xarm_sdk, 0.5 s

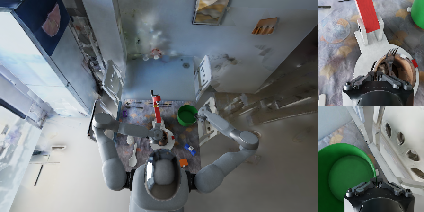R 561 -332 88, 27 -5 -96, -50 -86 -10, 3. L 389 22 105, 34 -4 -94, -13 -99 0, 8. Camera -87 26 1425, 50 -1 -87, 3 -100 2
right.set_servo_cartesian([560.7, -331.7, 87.8, -174.2, -15.1, -31.9])
right.set_gripper_position(25)
left.set_servo_cartesian([389.2, 22.2, 105.4, -179.9, -20.1, -7.3])
left.set_gripper_position(70)

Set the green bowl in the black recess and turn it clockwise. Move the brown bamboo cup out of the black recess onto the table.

right.set_servo_cartesian([556.8, -325.9, 121.3, -174.1, -15.0, -30.8])
right.set_gripper_position(0)
left.set_servo_cartesian([393.7, 33.0, 150.9, -179.7, -20.6, -9.7])
left.set_gripper_position(0)
